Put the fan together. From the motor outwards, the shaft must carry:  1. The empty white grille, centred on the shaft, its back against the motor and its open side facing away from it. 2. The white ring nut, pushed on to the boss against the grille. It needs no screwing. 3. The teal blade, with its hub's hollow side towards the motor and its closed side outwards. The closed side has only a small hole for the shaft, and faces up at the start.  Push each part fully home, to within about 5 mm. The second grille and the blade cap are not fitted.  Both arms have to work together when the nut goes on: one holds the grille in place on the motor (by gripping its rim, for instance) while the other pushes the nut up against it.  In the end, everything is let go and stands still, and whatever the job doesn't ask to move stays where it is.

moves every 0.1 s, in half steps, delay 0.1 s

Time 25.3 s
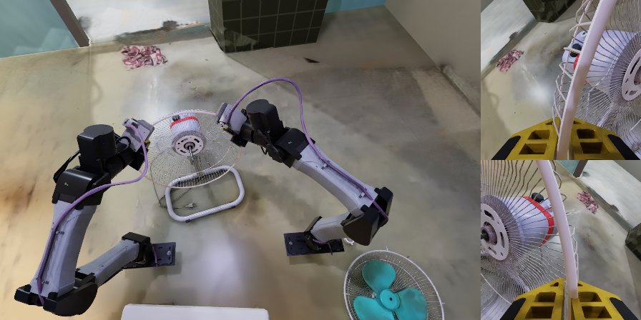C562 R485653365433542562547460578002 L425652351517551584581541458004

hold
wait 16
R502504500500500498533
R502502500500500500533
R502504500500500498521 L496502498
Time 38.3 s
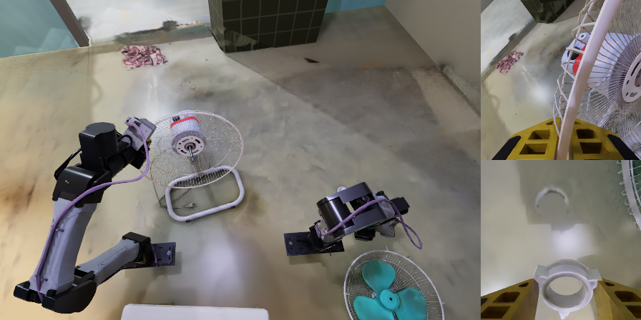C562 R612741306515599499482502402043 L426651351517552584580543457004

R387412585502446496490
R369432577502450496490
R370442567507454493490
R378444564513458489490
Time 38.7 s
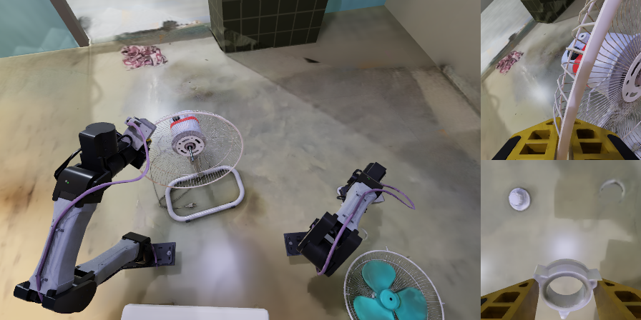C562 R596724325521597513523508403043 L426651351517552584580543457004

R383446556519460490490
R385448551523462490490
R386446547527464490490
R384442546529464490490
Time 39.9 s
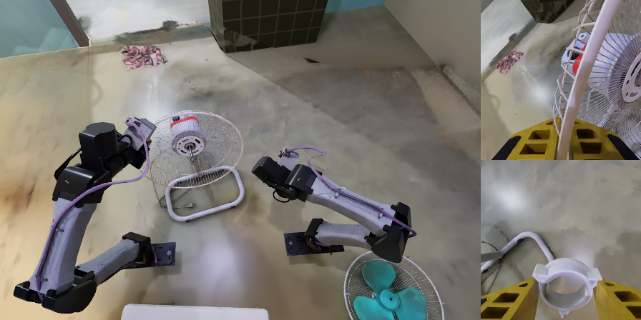C562 R523695341496578563593526473043 L426651351517552584580543457004

R348418499550470498490
R346420493550472498490
R345420483553472494490
R345420477555474495490
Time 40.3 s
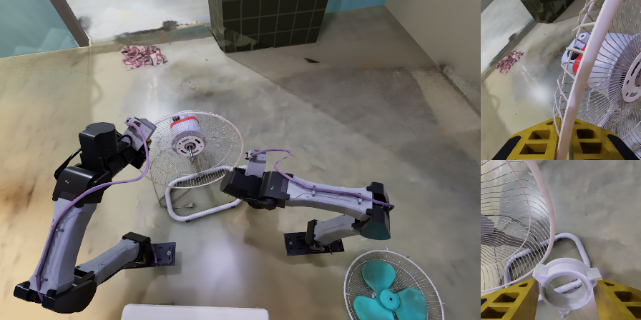C562 R497684338481564575596527501043 L426651351517552584580543457004

R348424467561476491490
R351428461565476487490
R380438470566484481490
R407444480564490479490
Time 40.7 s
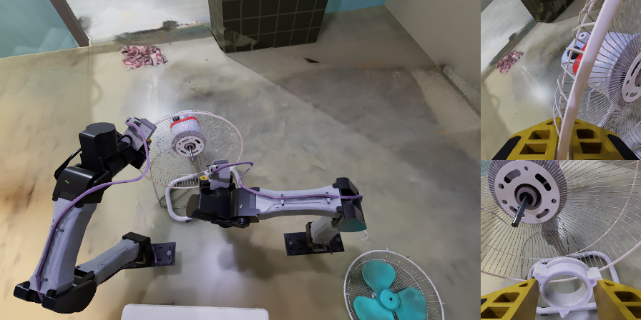C562 R472676329469544584595517525043 L426652351517552584580543457004

R447456506551500484490
R470466524539504489490
R483478539527508494490
R486496547516506495490
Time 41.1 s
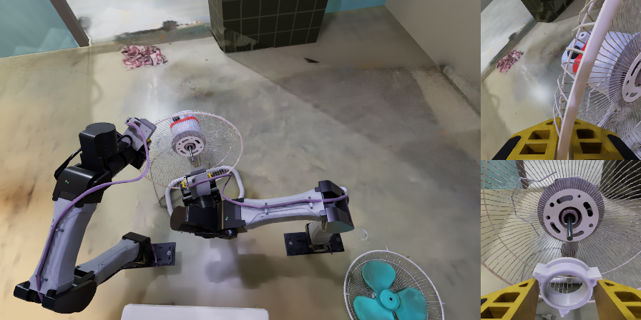C562 R462670327467527590594503534043 L426652351517552584580543457004

R491506541510506497490
R494510528506506499490
R491512513
R493514509
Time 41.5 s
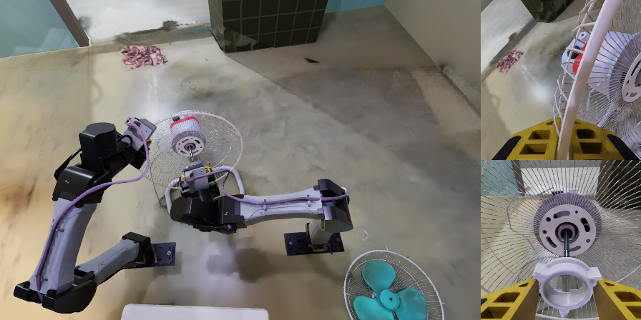C562 R462668332469523592595500532043 L426652351517552584580543457004

R493514507
R493514507
R497512508
R501510506
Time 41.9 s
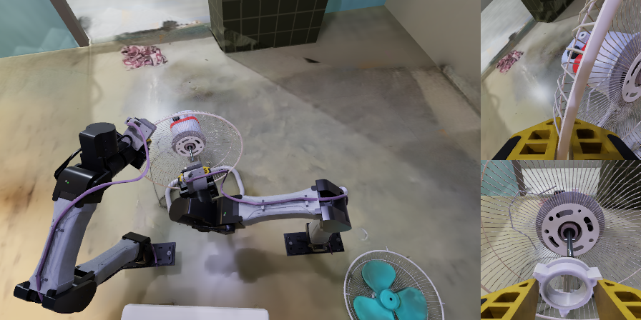C562 R461669332469523592595500532043 L426652351517552584580543457004

R503504506
R502500504
hold
hold
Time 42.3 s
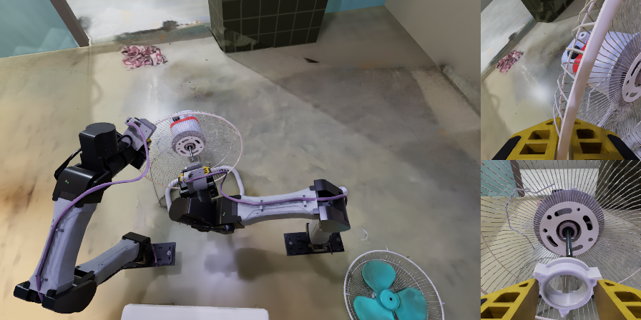C562 R461670333470522593595500531043 L426652351517552584580543457004

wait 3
R502498502
R501498506496500498490
R501496508
R499494510494500498490
R495490510494500501490
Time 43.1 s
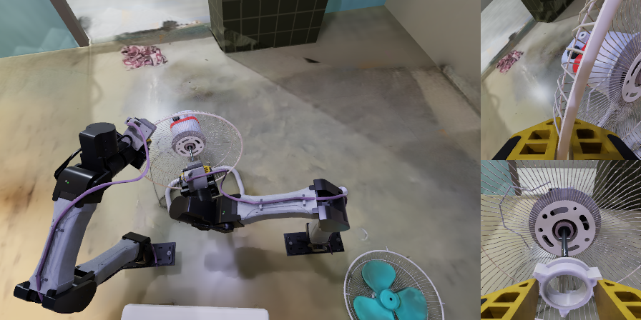C562 R462671334472523593596498529043 L426652351517552584580543457004

R493488509492498503490
R491492511492498503490
R489496513494496503490
R487496513494496503490
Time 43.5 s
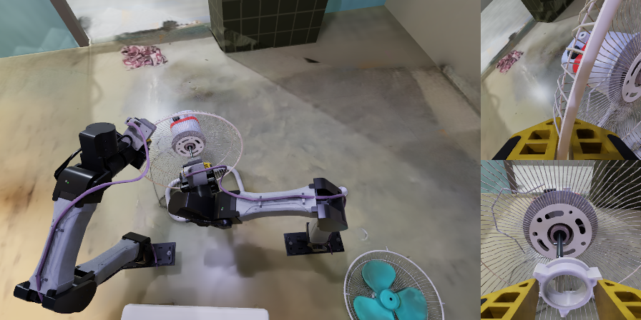C562 R462670337474524593596497528043 L426652351517552584580543457004

R485498511496494504490
R483496511496494506490
R481494510496494506490
R483496509498494504490
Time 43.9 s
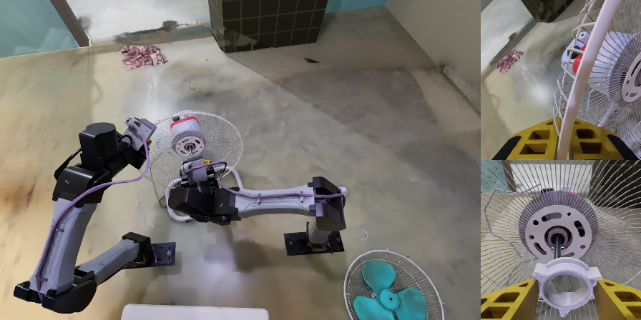C562 R462671339475525593596498527043 L426652351517552584580543457004

R484496503498494504490
R486492499498494504490
R488494495498494504490
R488494495496494504490
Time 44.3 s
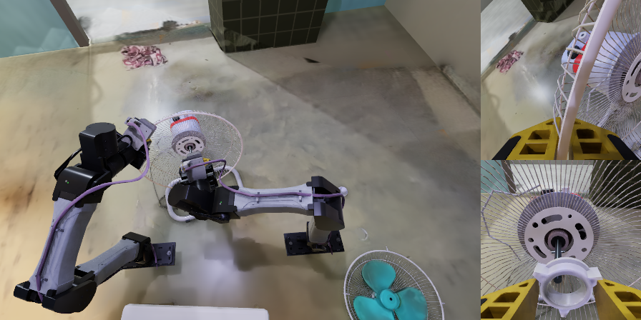C562 R461671341475525593596497527043 L426652351517552584580543457004

R488494495496494504490
R490494497498494504490
R492494497
R496492500
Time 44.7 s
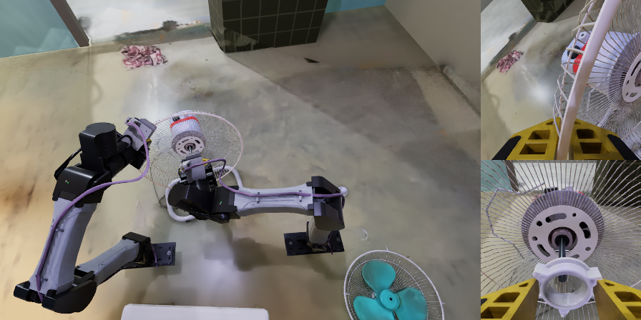C562 R460671340472526592596498529043 L426652351517552584580543457004

R498494500
R500494500
R500494500
R502494500
